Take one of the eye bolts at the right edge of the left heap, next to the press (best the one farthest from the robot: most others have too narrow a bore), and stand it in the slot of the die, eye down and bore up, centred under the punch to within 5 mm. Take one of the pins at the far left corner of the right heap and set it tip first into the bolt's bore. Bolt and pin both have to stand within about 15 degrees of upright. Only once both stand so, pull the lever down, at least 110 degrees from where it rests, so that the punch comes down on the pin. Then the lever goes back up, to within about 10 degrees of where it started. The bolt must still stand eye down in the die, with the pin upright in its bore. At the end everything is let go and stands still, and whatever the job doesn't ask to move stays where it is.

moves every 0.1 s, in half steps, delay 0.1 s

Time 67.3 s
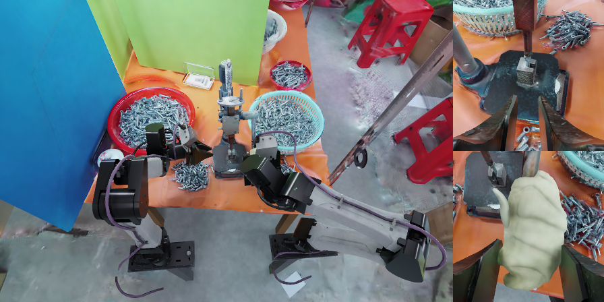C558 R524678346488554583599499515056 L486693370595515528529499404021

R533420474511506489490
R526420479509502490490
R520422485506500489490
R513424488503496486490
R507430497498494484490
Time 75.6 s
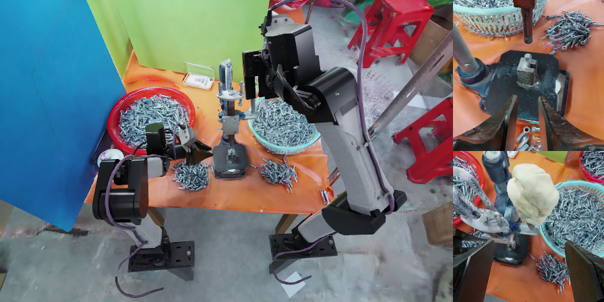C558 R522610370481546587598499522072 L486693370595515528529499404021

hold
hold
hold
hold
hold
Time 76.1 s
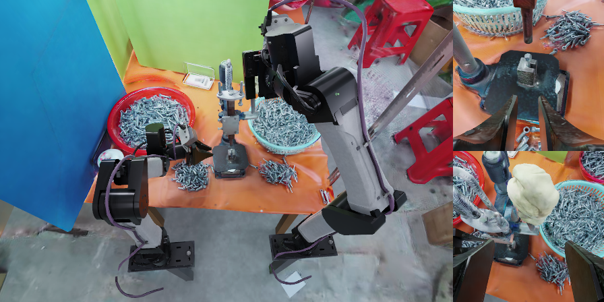C558 R522610370481546587598499522072 L486693370595515528529499404021

done
